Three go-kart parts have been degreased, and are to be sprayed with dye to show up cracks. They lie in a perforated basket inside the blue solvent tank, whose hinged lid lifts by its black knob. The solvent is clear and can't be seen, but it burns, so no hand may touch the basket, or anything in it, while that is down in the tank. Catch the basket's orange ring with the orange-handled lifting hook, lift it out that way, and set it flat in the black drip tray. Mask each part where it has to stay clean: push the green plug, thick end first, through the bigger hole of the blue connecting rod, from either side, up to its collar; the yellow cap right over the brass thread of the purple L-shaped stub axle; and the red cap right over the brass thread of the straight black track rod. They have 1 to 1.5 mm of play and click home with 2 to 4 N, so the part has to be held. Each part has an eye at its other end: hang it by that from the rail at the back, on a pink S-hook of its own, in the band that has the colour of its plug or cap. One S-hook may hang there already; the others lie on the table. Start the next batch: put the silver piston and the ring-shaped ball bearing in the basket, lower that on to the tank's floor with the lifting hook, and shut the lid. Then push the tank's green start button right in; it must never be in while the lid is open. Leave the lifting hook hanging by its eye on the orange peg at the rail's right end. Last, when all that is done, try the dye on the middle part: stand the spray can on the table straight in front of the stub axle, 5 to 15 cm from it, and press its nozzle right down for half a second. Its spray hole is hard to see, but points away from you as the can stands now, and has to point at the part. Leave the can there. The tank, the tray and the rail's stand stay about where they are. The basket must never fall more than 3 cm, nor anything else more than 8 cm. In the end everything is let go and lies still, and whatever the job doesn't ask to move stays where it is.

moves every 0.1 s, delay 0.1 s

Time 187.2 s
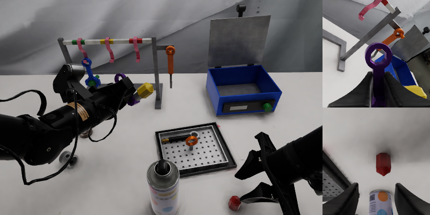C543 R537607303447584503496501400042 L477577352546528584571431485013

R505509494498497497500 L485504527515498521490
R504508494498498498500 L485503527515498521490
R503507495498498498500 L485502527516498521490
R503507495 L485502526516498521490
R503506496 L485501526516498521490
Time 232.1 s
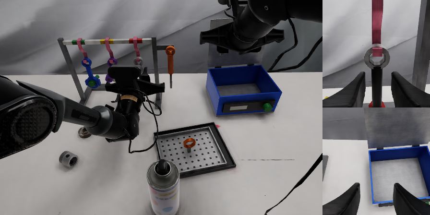C543 R539565371503574567600500496038 L479587391508498600600500492031

hold
hold
L499500489
L497501478
L489504469496501500500
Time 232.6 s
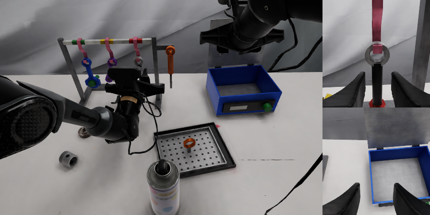C543 R539565371503574567600500496038 L479588389508498600600501492031

L482503467494501500500
L485499478495500499500
L481502483492502501511
L475507484488503502511
L475510484487503502506
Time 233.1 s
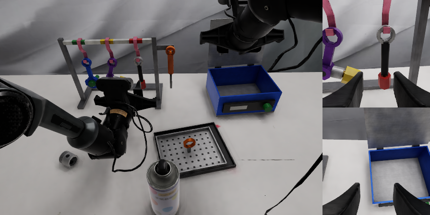C543 R539565371503574567600500496038 L473591378510508599600501490038

L471515484485503502508
L470517482483504503508
L474514483484504503500
L473515482483504503508
L471517480482504503507
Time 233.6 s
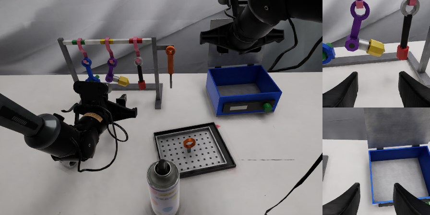C543 R539565371503574567600500496038 L461597371513528595599503486050

L474516482484503503500
L471517481484503503505
L469517479483504503505
L473515481484504503500
L474515481484503503500
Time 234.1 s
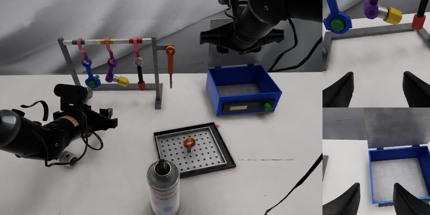C543 R539565371503574567600500496038 L450603363515549586598502481059

L476514483486503503500
L478513483487502503500
L480511485489502503500
L485508489491501502500
L487506491493501502500
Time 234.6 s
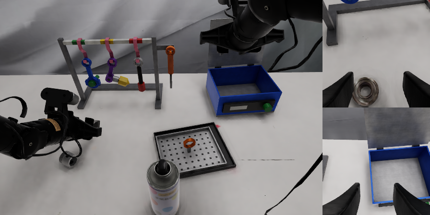C543 R539565371503574567600500496038 L441608357517564575597501477059

L489505492494501502500
L489504493494501502500
L489504493495500502500
L489504494495500502500
L488503494495500502500
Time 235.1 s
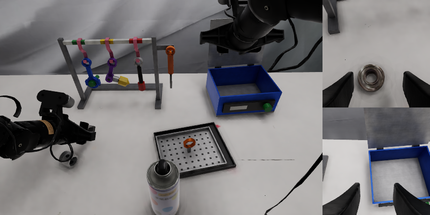C543 R539565371503574567600500496038 L439610354517569571597501475059

L489503495495500501500
L492501497497500501500
L494500499
L494498500
L494498501
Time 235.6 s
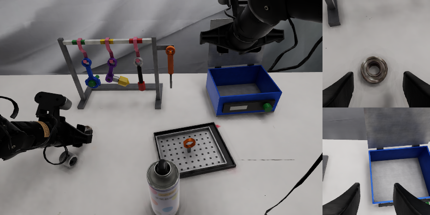C543 R539565371503574567600500496038 L437611352518571568596500474059

L495498501
L496499500
L497499500
hold
hold
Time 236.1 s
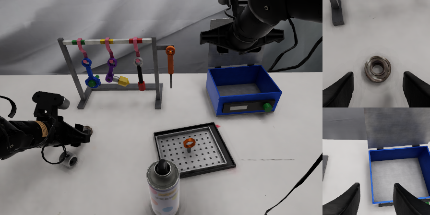C543 R539565371503574567600500496038 L436611352517572568597501475059

hold
hold
L503505506
L505509511
L506510511
L506512509
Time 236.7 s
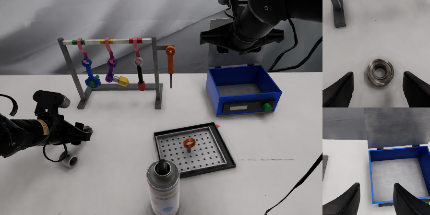C543 R539565371503574567600500496038 L436612354516571568597501476059

L507511508
L506511508
L506508507
L506507507
L507506507
